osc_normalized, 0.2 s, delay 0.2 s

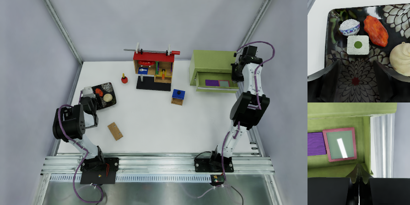R 443 -458 169, 46 -16 -88, -12 -99 12, 0. L 384 405 37, 89 26 -38, 27 -96 -2, 61. Camera -174 2 951, 51 1 -86, 1 -100 -1

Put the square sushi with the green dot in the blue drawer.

[0.005, 0.000, 0.006, -0.001, -0.003, 0.005, 0.99, 0.024, 0.008, -0.012, 0.000, 0.000, 0.000, -0.25]
